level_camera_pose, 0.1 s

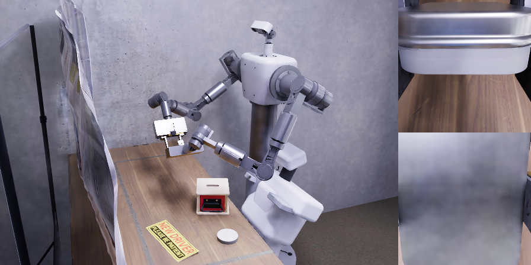R -121 736 1732, 24 77 -60, -94 2 -35, 63. L -107 734 1693, -29 50 82, 94 -2 34, 58. Camera 924, 0 34 94, 100 0 0
R470684683524577440406502465063 L473683673471550582594498534058

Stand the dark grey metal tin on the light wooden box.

R469680685524577440406502466022 L473684673471550582594498534017
